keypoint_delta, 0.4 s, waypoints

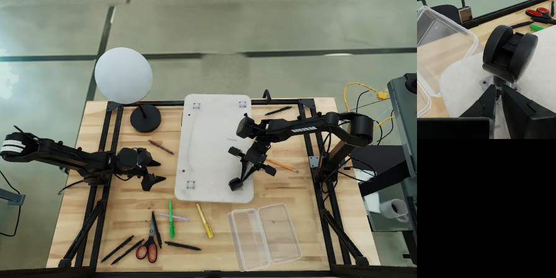R 118 901 276, -45 45 -77, -85 5 53, 5. L -217 991 335, 78 62 10, -39 35 85, 80. Camera 1023, -1 90 44, 100 1 0

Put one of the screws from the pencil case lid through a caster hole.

R499507497495500503503500498 L500500500
